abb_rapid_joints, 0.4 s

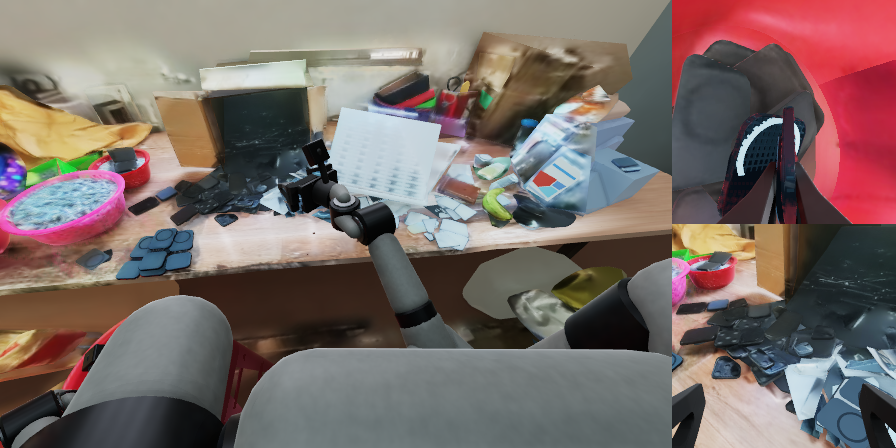R joints 9 -7 -35 -119 -14 38 -20, 558 158 213, 68 71 -17, 72 -69 -4, 84. L joints 29 31 52 -80 19 50 -60, 238 530 -147, 61 -24 -76, 38 -75 54, 9. Torso joints 567. Base. Camera 64 61 572, 70 0 -72, 0 -100 0
T_ROB_R: MoveAbsJ [8.6,-6.9,-34.7,-118.9,-13.7,38.3,-19.9], vmax, fine, tool0;
T_ROB_R: g_MoveTo 84.2;
T_ROB_L: MoveAbsJ [29.4,30.6,51.9,-79.6,19.3,49.8,-60.2], vmax, fine, tool0;
T_ROB_L: g_MoveTo 9.2;
Set_torso [567.1];
Set_base [0.0,0.0,0.0];

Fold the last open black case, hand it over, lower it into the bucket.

T_ROB_R: g_MoveTo 85.1;
T_ROB_L: MoveAbsJ [28.6,30.6,51.7,-78.6,19.1,48.9,-59.8], vmax, fine, tool0;
T_ROB_L: g_MoveTo 39.7;
